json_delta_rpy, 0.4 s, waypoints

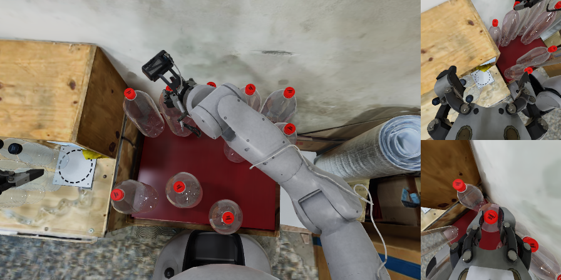R 546 167 347, 51 57 -64, 75 -66 0, 31. L 320 442 466, 66 -39 -64, -50 -87 1, 121. Camera 227 38 974, 27 1 -96, 5 -100 0

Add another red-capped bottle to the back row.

{"right": {"position": {"x": 23.2, "y": 0.4, "z": -9.6}, "rotation": {"roll": 0.0, "pitch": -0.1, "yaw": -3.7}, "grip": 0.14}, "left": {"position": {"x": -0.1, "y": 0.2, "z": -0.2}}}
